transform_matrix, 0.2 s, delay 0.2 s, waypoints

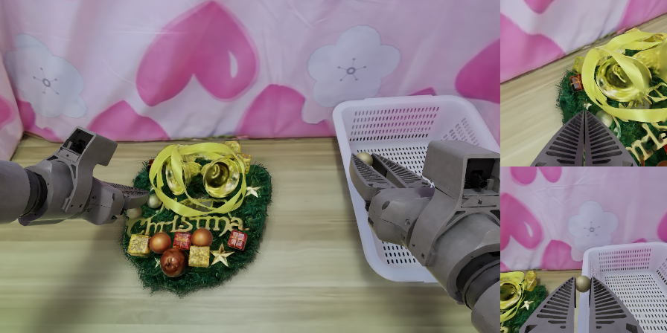R 605 -67 155, 83 20 -52, 16 -98 -12, 26. L 585 331 29, 45 -18 -88, -37 -93 0, 0. Camera 324 72 563, 54 8 -84, 9 -100 -4
right matrix: 0.536 0.161 0.828 0.605 -0.017 -0.979 0.201 -0.067 0.844 -0.122 -0.523 0.155; gripper: 0.026
left matrix: 0.812 -0.375 0.447 0.585 -0.330 -0.927 -0.178 0.331 0.481 -0.003 -0.877 0.029; gripper: 0.000

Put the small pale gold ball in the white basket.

right matrix: 0.580 0.063 0.812 0.643 -0.042 -0.993 0.107 -0.154 0.813 -0.096 -0.574 0.125; gripper: 0.023
left matrix: 0.814 -0.377 0.442 0.586 -0.331 -0.926 -0.179 0.331 0.477 0.000 -0.879 0.029
